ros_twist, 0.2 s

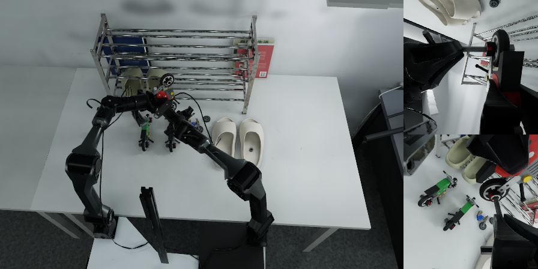R 380 34 250, 72 21 -66, 59 -68 43, 8. L 436 93 287, 47 -81 -35, 80 56 -22, 23. Camera -349 -123 1351, 51 4 -86, 6 -100 -1

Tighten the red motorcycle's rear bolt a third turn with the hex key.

right_twist: {linear: {x: 0.005, y: -0.005, z: 0.001}, angular: {x: 0.58, y: 0.43, z: -0.14}}
right_gripper: {position: 0.000}
left_twist: {linear: {x: 0.000, y: 0.000, z: 0.000}, angular: {x: 0.00, y: 0.00, z: 0.00}}
left_gripper: {position: 0.000}
